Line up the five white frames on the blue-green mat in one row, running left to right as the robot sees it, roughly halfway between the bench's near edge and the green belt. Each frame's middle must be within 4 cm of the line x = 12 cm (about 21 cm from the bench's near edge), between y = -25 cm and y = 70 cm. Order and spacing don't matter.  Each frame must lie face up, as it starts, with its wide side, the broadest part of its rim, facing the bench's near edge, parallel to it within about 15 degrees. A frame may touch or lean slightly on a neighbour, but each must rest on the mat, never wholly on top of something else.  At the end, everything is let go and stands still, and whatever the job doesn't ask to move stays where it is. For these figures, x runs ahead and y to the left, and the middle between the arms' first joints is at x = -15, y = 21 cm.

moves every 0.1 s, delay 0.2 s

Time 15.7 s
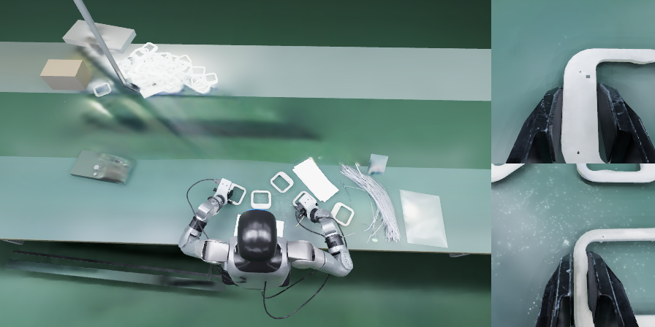C563 R550796352443565550568503573009e581757282 L477799368536564568590496457024e438770303

R497479500 L499479500
R497481499 L498480500
R497488499 L498488500
R497494499 L498494499
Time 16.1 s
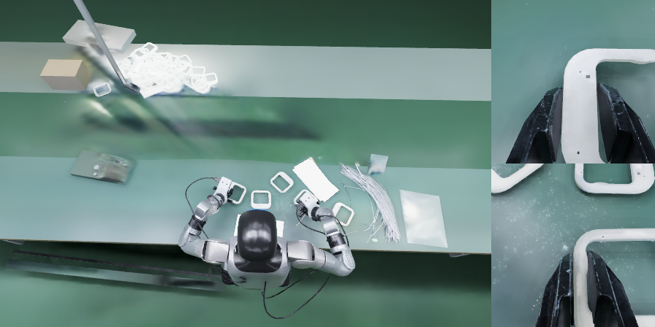C563 R551791353443565550568502573009e582755282 L477794368536564568590497456024e438769304

R498498500 L497498500
R498499500 L498498500
R498499500 L498499500
R498499500 L498499500
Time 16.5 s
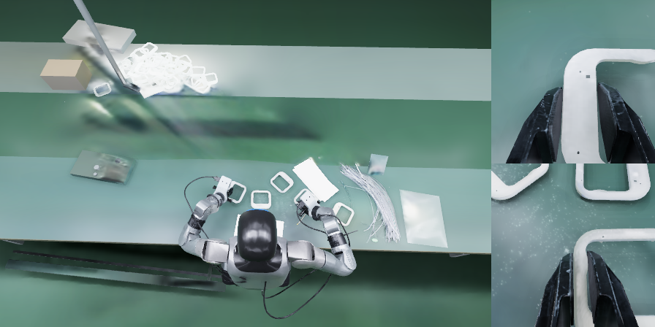C563 R550789352443565550568503573009e582754282 L477792368536564568590496456024e438769305

L498499500
hold
hold
hold
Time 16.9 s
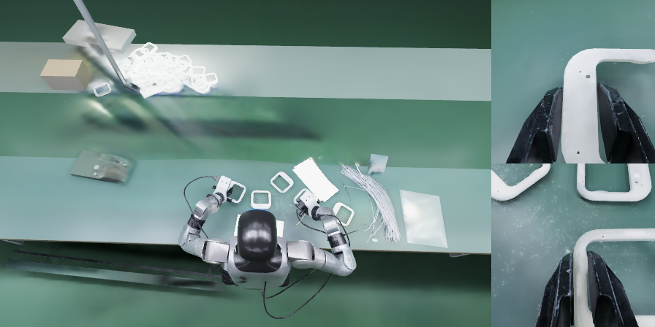C563 R550789352443565550568503574009e582754282 L477792368536564569590497456024e437769305

hold
R500500501500502500492 L494500499499496500490
R499500501500503500492 L488500498500492500490
R498499503500507500492 L474500494500482500490
R498499505500511500492 L464500491500475499490
R498500506500513500492 L456498490500470499490
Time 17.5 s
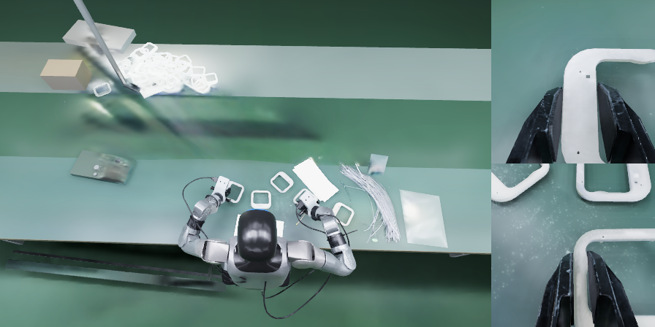C563 R550789353444565551569503572009e582755282 L473792368530564571593497463024e438770303

R497500506499514499492 L452497490501468500490
R498501506499514499492 L451497489501467500490
R497501505498514499492 L450498488500467500490
R498502505498514499492 L451499488500467500490e506505492
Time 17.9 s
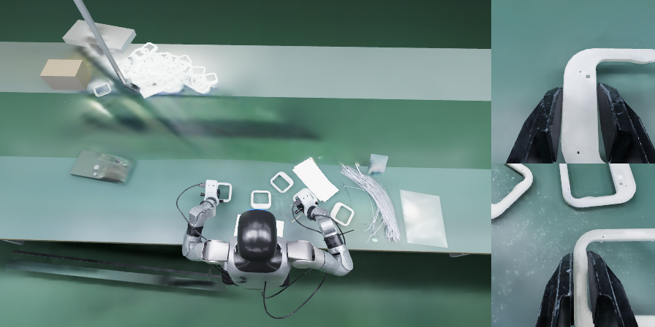C563 R549788355453565560580502561009e580758283 L459792366503564577600497499024e441774297

R498501505499514499492 L451501487499467499490e505504495
R498502504499514499492 L452502486499466499490
R498502504498514499492 L452502486499466499490
R498502504498513499492 L452502486500466499490
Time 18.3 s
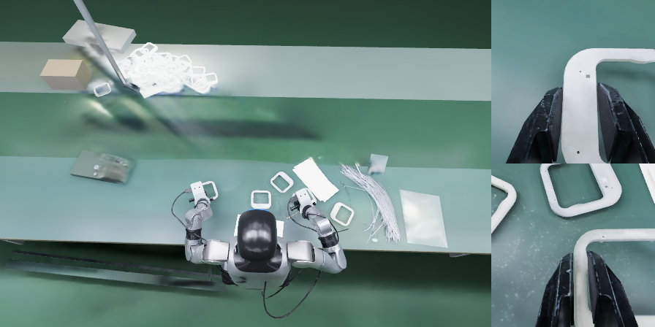C563 R548788358464565567589502546009e576764286 L441791363471563572592498539024e443777295

R498502504498513499492 L451503486499466500490
R498503503498513499492 L450503485499466500490
R497502503498513499492e484511511 L450503485499466500490
R497503503498513499492e486509510 L451504484498466500490
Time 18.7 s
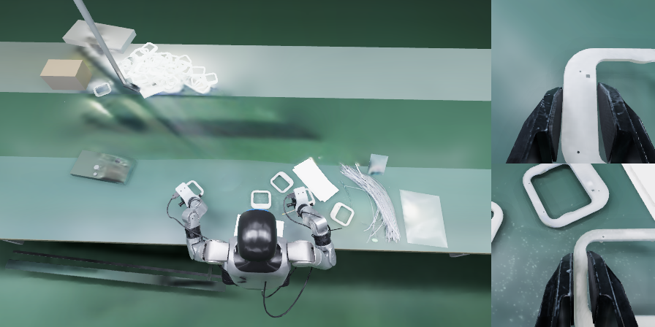C563 R548788360476566571596503529009e570770290 L423791361446563555569496572024e445778297

R495503504498513500492 L451504484498465500490
R493506503497512500492 L454505484498467501490
R495507503497511499492 L455505484498469501490
R497512502498508499492e497502499 L465510487497476502490e501491521
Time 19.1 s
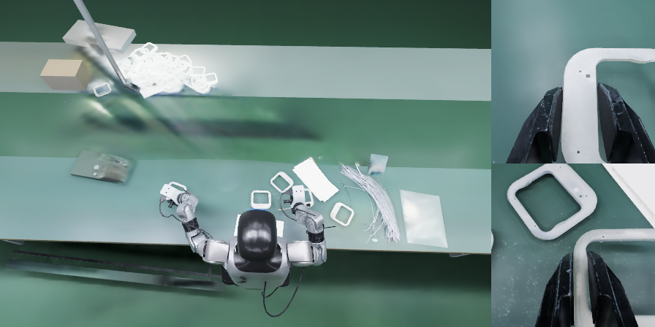C563 R547788362489566574599502512009e564774293 L405791358429565528534496594024e446776304

R496517501499505499492e505499493 L474515491497483502490e503493517
R495518500 L486516495497491502490
R493516501 L494514498498497502490
R496512501 L498507501
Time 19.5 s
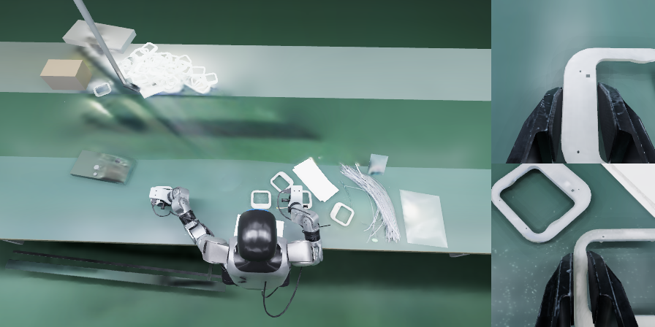C563 R547792363498568574600502502009e561775294 L393796355425566506505497600024e446773311

R496509500 L501504503499501503490
R497506499499499500516 L501502503498502503515
R497504499499500500516 L501500503498502503516
R497503499499499500511 L502500503498502502513
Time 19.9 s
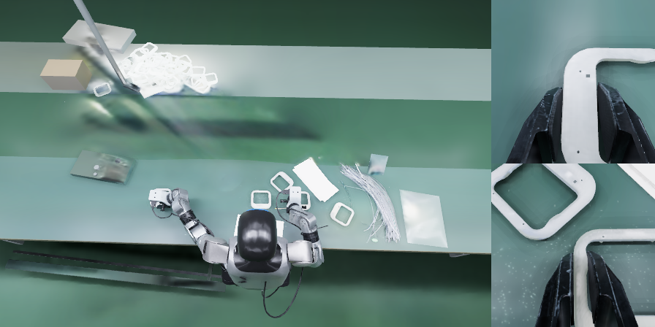C563 R547795363498567574600502501010e562775292 L391799354425566503502497600024e446773311

R496503499 L502499504498502502500
R496502499 L502499504498502502500
R497502499 L502499504498503502500
R497502499 L502499503
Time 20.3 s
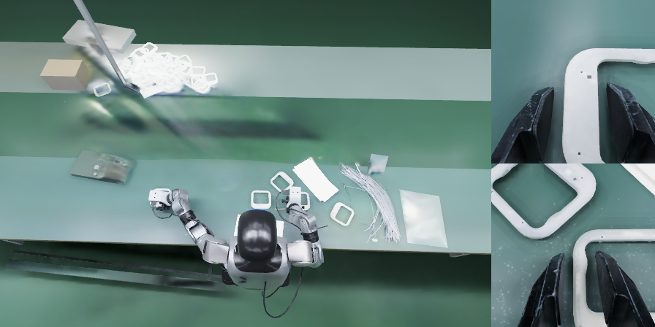C563 R547796363498568573600502501023e562775292 L391799354424565503501497600038e446773311

R498501500 L501499502
hold
hold
hold
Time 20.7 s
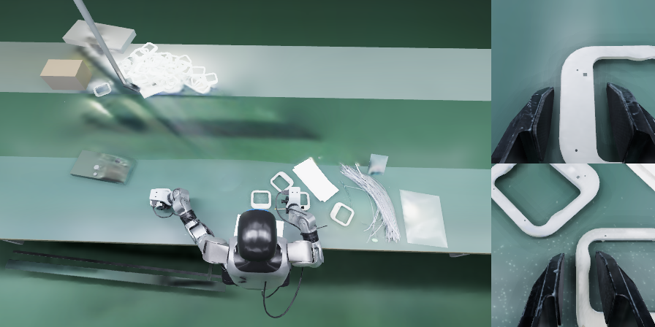C563 R546796363498568573600502502023e562776292 L391799354423564503503499600038e446773311

hold
R500494500 L500493500
R500488500 L500487500
R503481498500501500500 L500480500
R506477497501502501500 L500475501
R522483491501507500519 L499478501502499502540
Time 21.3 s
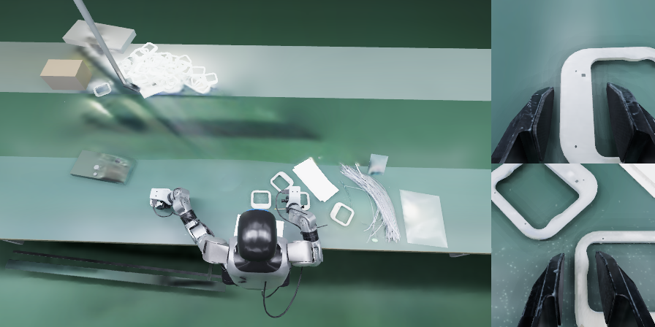C563 R547794363498568573600501501023e561776293 L392797355423564504505500600038e446773311

R535490487501511500519e520491483 L500484500501499504540
R547495483501515500510e525488472 L501489500501499506530e508503503
R551495484502516501500 L502491500501499506511e510505503
R552495484503517502500 L501491499500499507500
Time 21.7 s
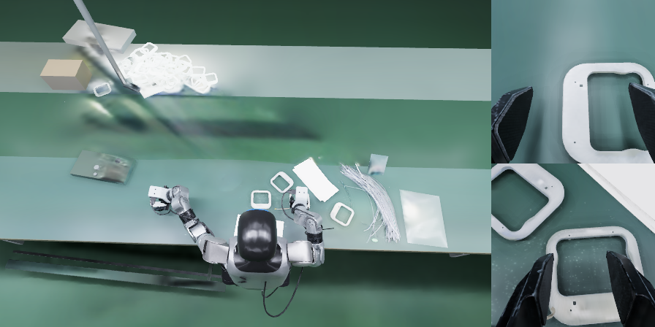C563 R554790360505568573600500493041e563775292 L392791355422562504504499600071e445772312

R555494484504518501500 L499488499501499508500
R558494484504519499500 L501490500501500508500
R560494484503519498500 L502491501501500508500
R557495484502518498500 L502492501501500507500e509504502
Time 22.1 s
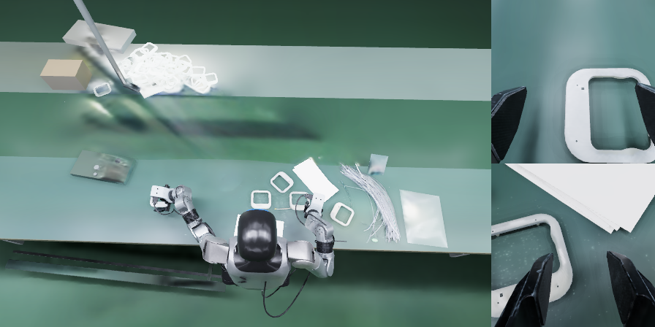C563 R574790352520568571596502471041e568771281 L393788354417555503503499600081e449774312

R552496484502516499500 L502492501501499506500e510503504
R539497488502512499500 L500494499500499504500
R529497491501509498500 L498494499500499504500
R517497495501505498500 L500497501
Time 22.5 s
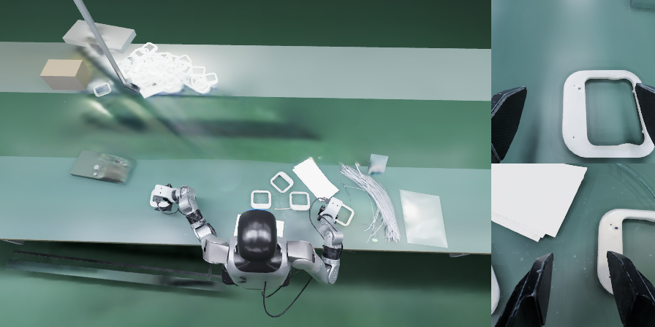C563 R591789347534566567588502453041e570769275 L394787355413549504504499600081e451775312

R511498496500503499500 L500498500
R507498497
R506498498
R505498498
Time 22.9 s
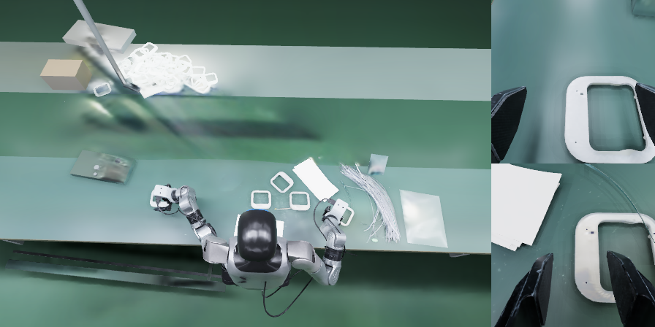C563 R595789345537565566586503449041e570768274 L393786354412547504503499600081e451775312

R505498498
R503499498
R502500498
R501500499
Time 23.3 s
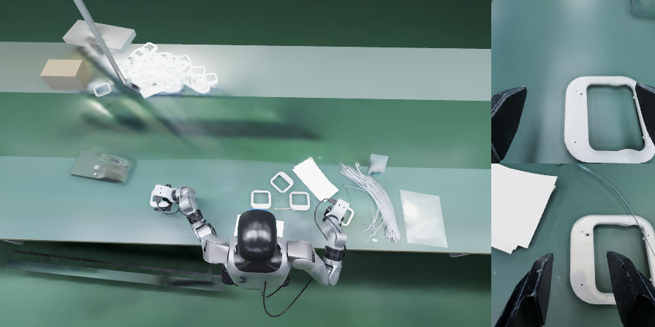C563 R596788345538565566585502448041e570768274 L393785354412547504503498600081e452775312

hold
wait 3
R502503504
R505506508
R508512512500501499500
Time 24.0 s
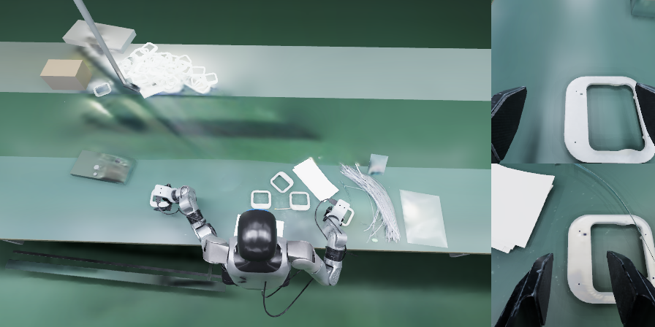C563 R597789345539565565585502448041e571768274 L393785354412547504503498600081e452775312

R510516513
R508517509500502499500
R506516505
R503511503
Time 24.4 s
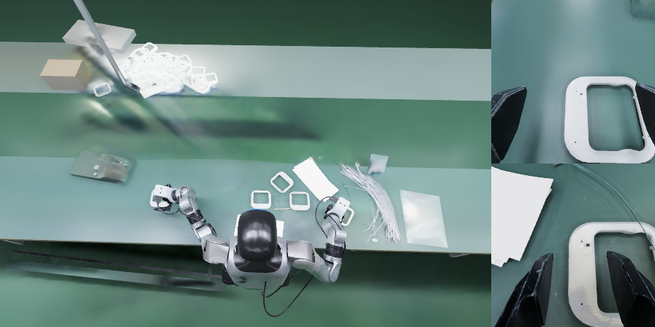C563 R599792348539565565585502447041e571768277 L393785354412547504503498600081e452775312

R501507502
R500503502500500499460
R499501502500500499460
R499499501500500499473
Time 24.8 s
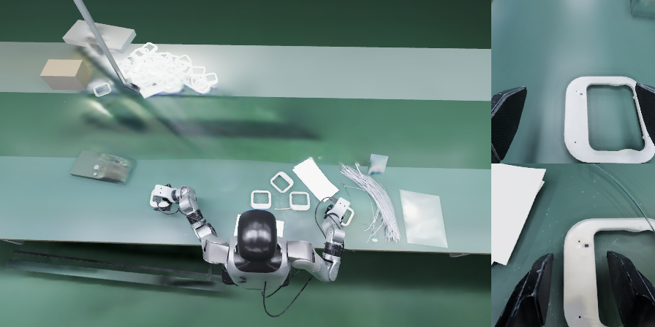C563 R600796349540566564584502446034e570769278 L393785354412547504503498600081e452775312

R499497500500500499477
R499489501500500500477
R499482501500500500477
R499478502
